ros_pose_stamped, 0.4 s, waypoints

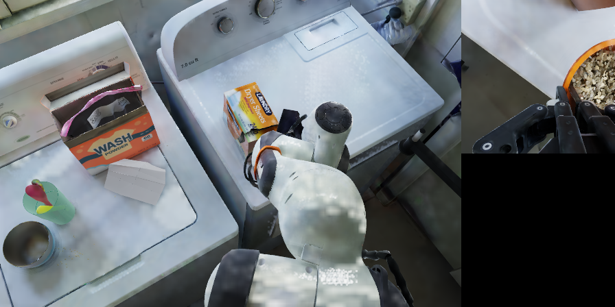R 426 -416 93, 15 -14 -98, 65 -73 20, 7. Camera 134 -20 1041, 39 -21 -90, -47 -88 0
pose: {position: {x: 0.4262, y: -0.4164, z: 0.0932}, orientation: {x: 0.930, y: 0.355, z: 0.044, w: 0.091}}
gripper: {position: 0.0070}

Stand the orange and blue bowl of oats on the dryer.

pose: {position: {x: 0.4439, y: -0.4343, z: 0.0637}, orientation: {x: 0.934, y: 0.343, z: 0.037, w: 0.090}}
gripper: {position: 0.0004}
